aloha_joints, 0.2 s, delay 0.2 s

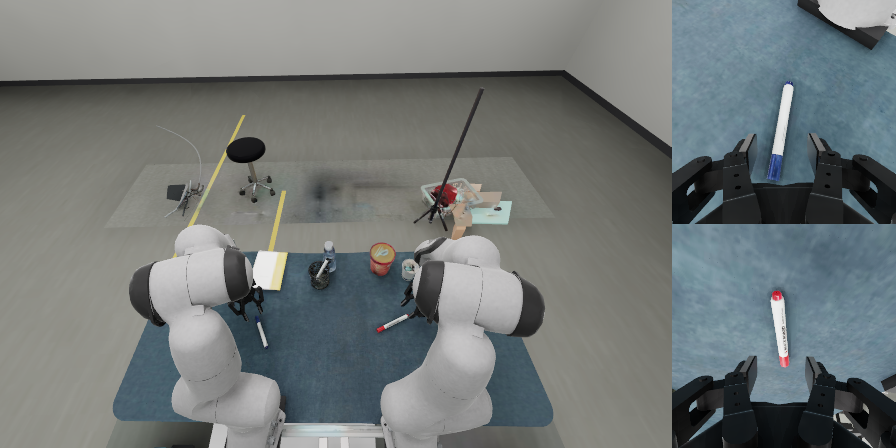R joints 6 9 -24 -145 34 121 -22, 351 -280 94, -24 53 -81, -92 -39 3, 45. L joints -5 13 22 -140 -14 115 124, 321 320 88, -50 -31 -81, -61 79 8, 45. Camera -125 -25 1141, 65 3 -76, 3 -100 -1
[-0.093, 0.226, 0.390, -2.436, -0.250, 2.011, 2.166, 0.53, 0.097, 0.154, -0.416, -2.523, 0.593, 2.113, -0.388, 0.52]

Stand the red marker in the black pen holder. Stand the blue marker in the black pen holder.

[-0.060, 0.374, 0.356, -2.330, -0.284, 1.937, 2.318, 0.53, 0.051, 0.331, -0.398, -2.407, 0.663, 2.011, -0.535, 0.52]
